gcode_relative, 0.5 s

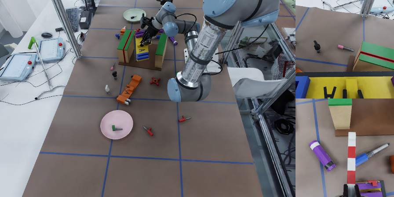R 285 -334 149, 5 25 -97, 97 -23 0, 14. L 462 78 219, 55 -2 -84, 11 -99 9, 21. Camera 377 1112 1026, 3 -58 -82, -100 -4 0

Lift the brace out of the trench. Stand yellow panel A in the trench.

T1 G91 G1 X-14.9 Y-23.2 Z-7.6 A0.2 B-0.3 C2.8 S0.0
T2 G91 G1 X8.9 Y-28.6 Z1.6 A-0.6 B1.0 C0.0 S0.0
